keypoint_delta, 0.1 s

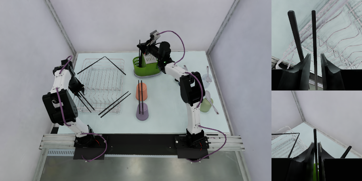R 7 691 746, -75 -14 65, 63 16 76, 4. L -379 845 470, -10 99 10, 73 1 68, 18. Camera 960, -2 86 50, 100 2 0

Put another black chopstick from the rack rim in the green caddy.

R495501503487496484510502513 L500500500486500488513500513
